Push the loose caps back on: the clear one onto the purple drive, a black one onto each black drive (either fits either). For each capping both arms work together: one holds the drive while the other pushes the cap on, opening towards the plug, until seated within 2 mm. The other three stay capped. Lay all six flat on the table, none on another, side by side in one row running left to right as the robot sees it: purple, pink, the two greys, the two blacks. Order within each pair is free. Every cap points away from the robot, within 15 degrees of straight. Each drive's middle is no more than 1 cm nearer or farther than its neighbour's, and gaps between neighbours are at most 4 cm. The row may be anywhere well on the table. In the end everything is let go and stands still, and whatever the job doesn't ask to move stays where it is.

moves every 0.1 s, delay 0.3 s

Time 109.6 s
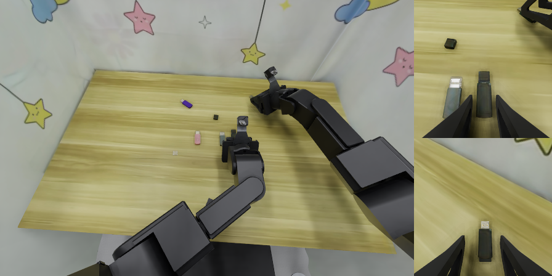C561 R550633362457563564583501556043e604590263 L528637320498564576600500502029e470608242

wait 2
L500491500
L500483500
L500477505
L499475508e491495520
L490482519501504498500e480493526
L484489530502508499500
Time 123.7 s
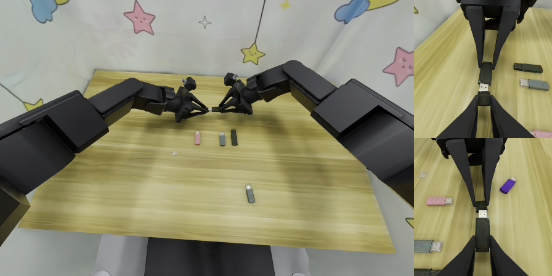C561 R515627344423564498497500600017e593572290 L504628343587546514516499401015e421570285

L501496502
L501496502
L501496502
L501497501
L501497501
L501498501
L501498500
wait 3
L501499500500501501490
L502500500500502503490
L503500500500503505490
L504500501500503506490
L505501501500503507490
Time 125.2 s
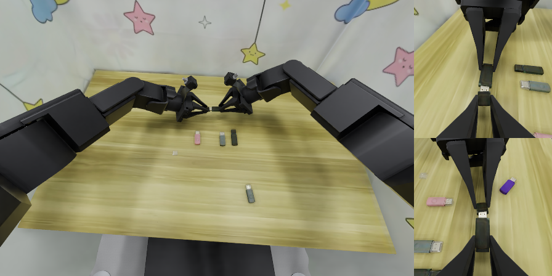C561 R515627344423564498498500600017e593572290 L505627344587548513515500401015e422570285

L506501501500504507490
L506500501500505507490
L506500501500505508490
L507500501500504507490
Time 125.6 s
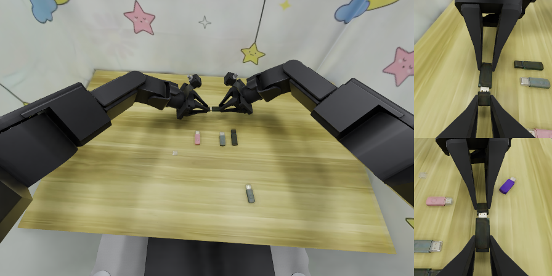C561 R516627344423564498498500600017e593572290 L506627344582556509511501401015e423567288

L508500500500504505490
L509500499500502502490
L507500501
L509501499499501498490
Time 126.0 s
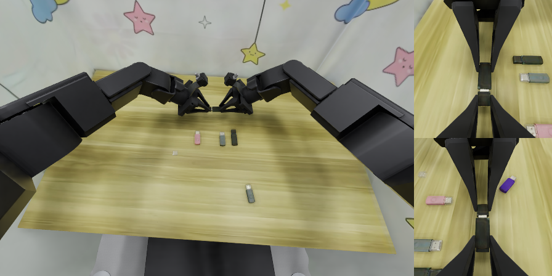C561 R516627344424564498498500600017e593572290 L507627344577564504504501400015e426565291

L511500498
L510500499
R498498499 L509499498
R497498499 L508499498
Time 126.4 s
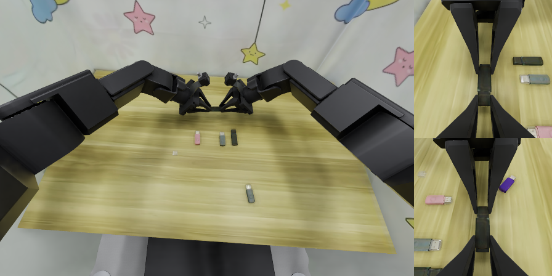C561 R516628344424565499498500600017e593572290 L508628344577564503504500400015e427564292

R497498499 L508499498
R497498499 L508499498
R497498499 L508500498
R497498499 L508499498
R497498499 L508499498
R497498499 L503499498501501499530
R497498499 L499499498500501499530
R497498499 L490501498500501501524
R500498501 L477506500500500503506
R506499501 L467509501500499503500
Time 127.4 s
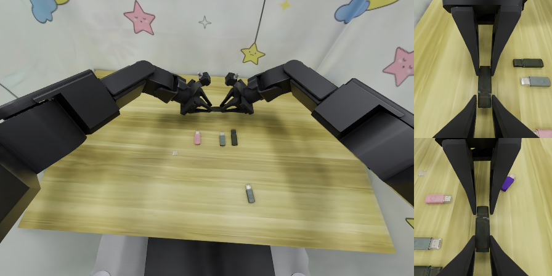C561 R516628344424565498498500600017e593572290 L510626344579561502502501400038e428564292

R510499501 L458511503500498504500
R512500498500505500490 L461511503499490504500
R513501496500511499490 L470510503499484504500
R516503489500518500490 L477511493498481501500
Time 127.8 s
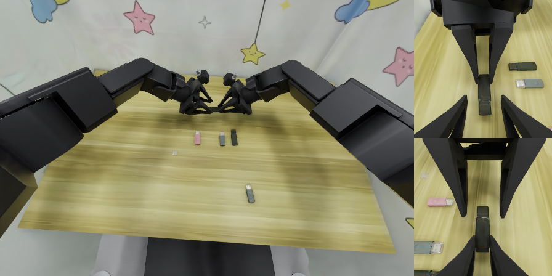C561 R514627343423563497496500600017e594573288 L505624344580560502501502400043e425564291

R515503484500522500490 L479520485495480501500
R514499480501523501490 L478520484496480501500
R512495480502524502490 L477515490497478502500
R512493480502525502490 L478511490497478501500
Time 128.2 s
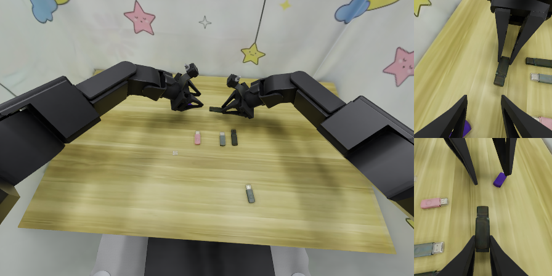C561 R519629342426565515521501598017e599581277 L499623348576561523527502404043e417567283

R512494479501525502490 L480512488497479501500
R512495480502525501490 L480514487497479501500
R512495482502525500490 L479514488497479501500e495526465
R508494480501525501490 L479514488496479502500e499526467
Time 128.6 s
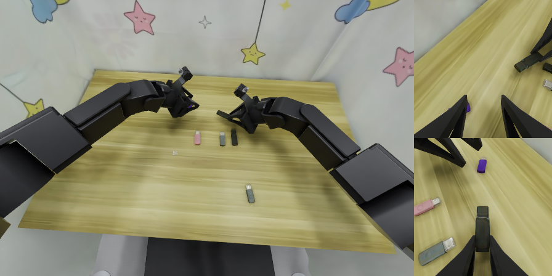C561 R525629335436565542557502582017e604592256 L494624349564561546557502418043e411576272

R505494481501525502490 L480515490496478501500
R507495481501525502490 L488512489498480500500
R510497482501526502490 L489512489497480500500
R510498482501526502490 L486514488496480501500
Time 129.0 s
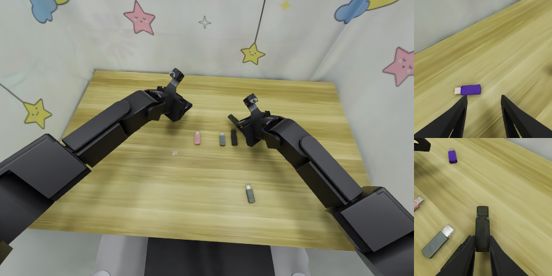C561 R531630329459565564584500555017e599601238 L486624349546562563580501440043e412584262

R509499481500525501490 L486514489497479501500
R507501484499522501490 L486514489497479501500
R506502488500519502490 L487516488496480501500
R505509493500511501490 L488516489496483501500
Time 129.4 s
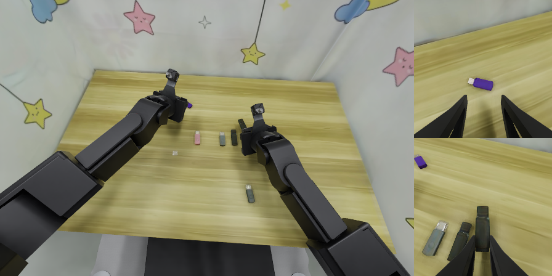C561 R537629323486564575598499519017e587607224 L482624349525561575595501468043e418591258

R504516494499504500490 L488516490496485501500
R506519496 L489516490496488501500
R507521497497501498490 L490518489495492501500e510510487
R505519497 L489519489495494502500
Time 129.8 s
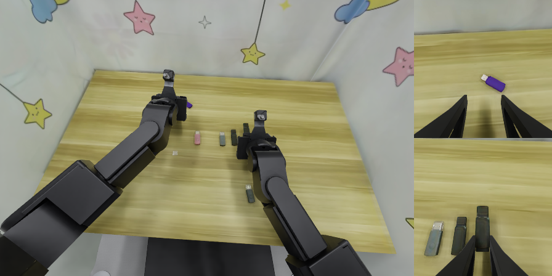C561 R537630320497563578600502503017e578610218 L479623349506561579600500493043e425596255

R505517498 L488520489495494502500
R504512498 L489520490496496503500
R504509497 L490520490496498503500
R504506498 L490521490495498503500
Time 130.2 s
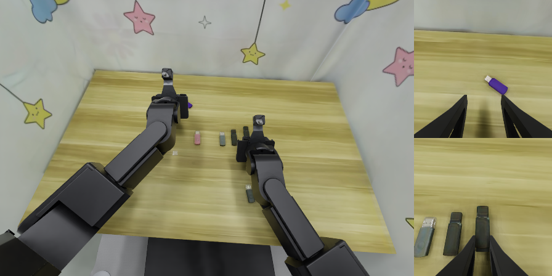C561 R538635320498563577600501502017e578610217 L478622349501561579600498501043e429598255

R504506498 L489521489495498503500
R504506498 L490520490496499503500
R504506498 L492516492496499502500
R503505498 L493509496
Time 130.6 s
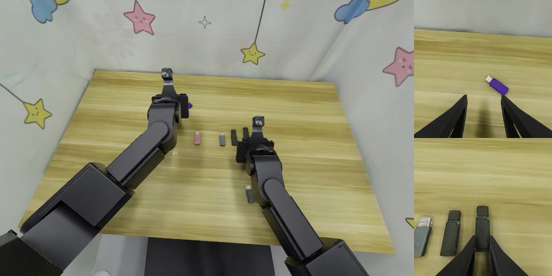C561 R538636320498564577600500502017e578610217 L478623349499562579600499502043e430599254

R502503498 L495502500
L496501500
L496501500
L497501500
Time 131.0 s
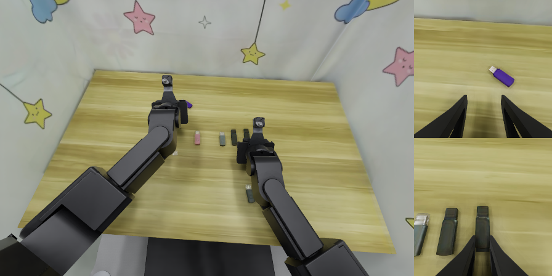C561 R539637319499565576600500502017e578610217 L477627347498564576600499503043e430599253

L498500500
hold
hold
hold
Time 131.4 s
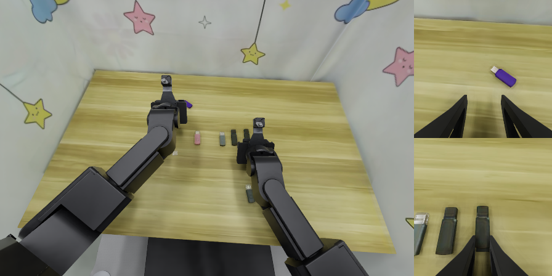C561 R539637319499565576600500501017e578610217 L476628347498564576600500503043e430599253

R500500500500500500518
R500500500500500500518
R500500500500500500516
hold
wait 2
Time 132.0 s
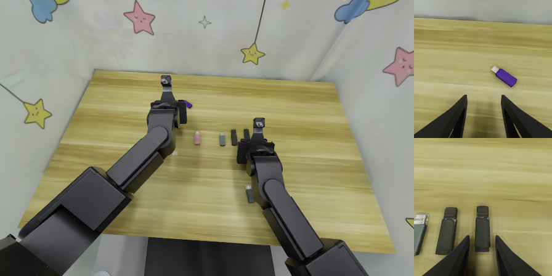C561 R539637319499565576600500501033e578610217 L476628347498565576600500503043e429599253

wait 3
R500491500
R500483500
R499477499
R499471500503500500500
R498477488503499500500
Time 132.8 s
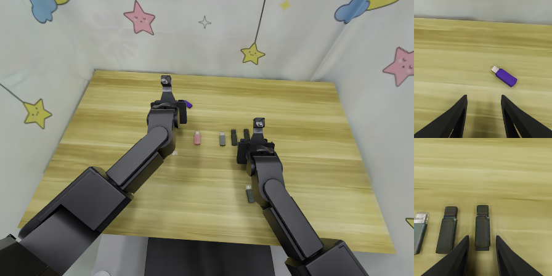C561 R539637318498567574600501502033e578610217 L476628347498565576600500503043e429599253

R496484476503497500500
R494493458501496499500
R495493450501496499500
R493492444502495500500
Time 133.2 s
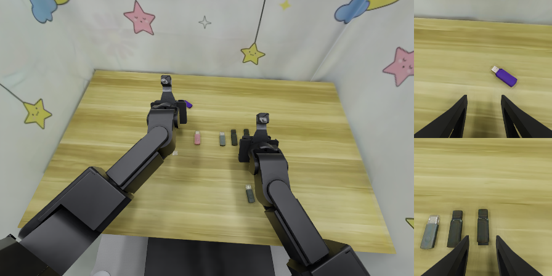C561 R538630314497566575600502502033e579609212 L476628347498565576600500503043e429599253

R493491441502495500500
R494492445501495500500
R493491452501495500500
R496493465502496499500
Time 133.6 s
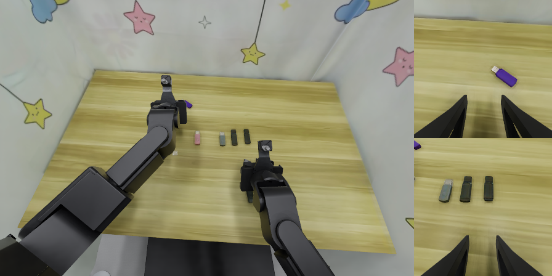C561 R537630292494566575600501507033e583604195 L476628347498565576600500503043e429599253

R496496472501497500500
R498503484
R499507493
R500511499
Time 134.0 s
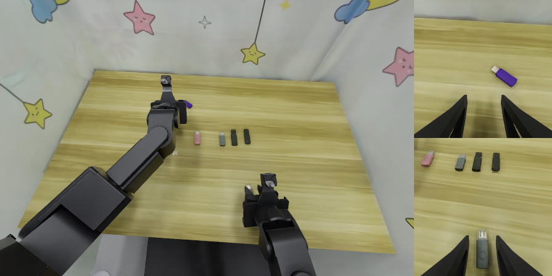C561 R536630276490566575599501512033e587597181 L476628347498565576600500503043e429599253

R499515498
R500510500
R501504501
R500499502
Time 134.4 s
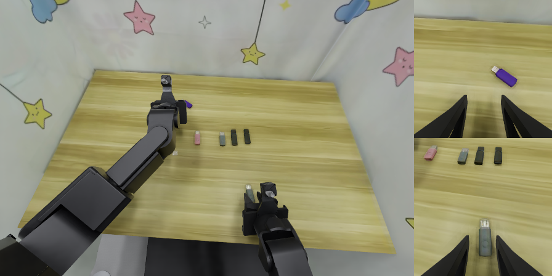C561 R535633274490564576599501512033e588596179 L476628347498565576600500503043e429599253

R500498502
R500498502
R500498502
R501499502
R500499501
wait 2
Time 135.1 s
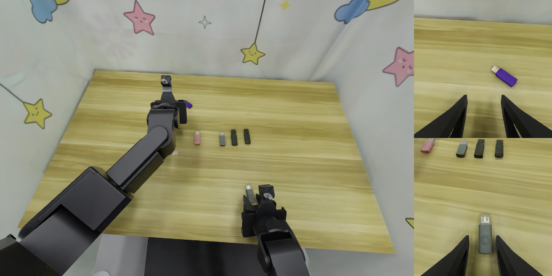C561 R536635273490565575599501513033e588596179 L476628347498565576600500503043e429599253

hold
R500501501501500500511
R501504502501500500511
R502508501499500500506
R503508502
R503507502
R503508502
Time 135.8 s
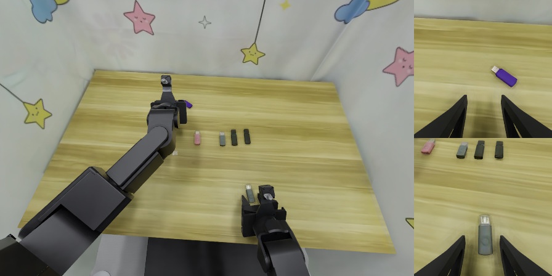C561 R536636274490565575599501513043e589596179 L476628347498565576600500503043e429599253

R503506502
R503504502
R503504502
R503504501
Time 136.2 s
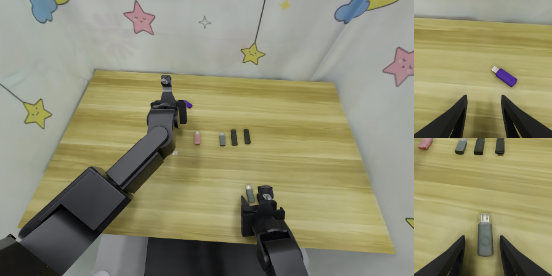C561 R536637274489564576599502513043e589596180 L476628347498565576600500503043e429599253

R503503501
R503503501
R503503501
R503503501
R503502501500500499460 L496500495
R503501501500500499460 L492500491
R500501499499499500472 L487501485
R498500498499500500484 L486502480
